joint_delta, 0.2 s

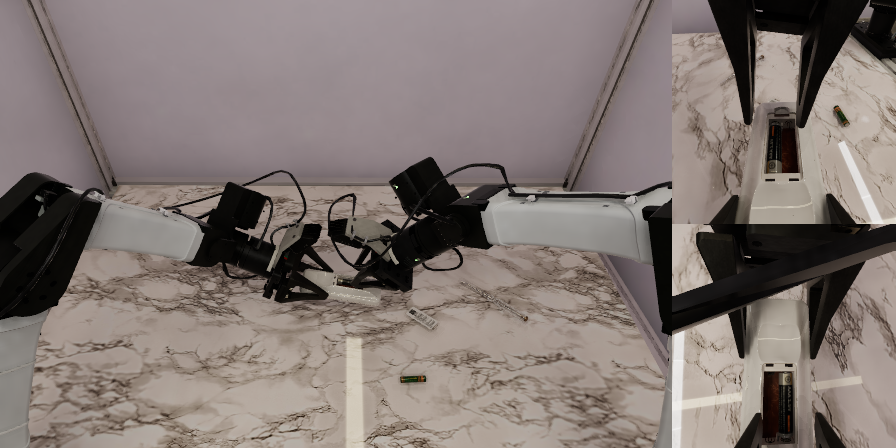R joints 41 109 79 -23 -23 -38, 330 -38 130, 17 66 -73, 98 -13 12, 32. L joints -33 121 75 1 57 39, 334 22 104, -13 -92 -38, -99 13 1, 51. Camera -170 -6 676, 75 1 -66, 1 -100 0

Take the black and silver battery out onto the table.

R497503504516490512501 L500500500500500500458
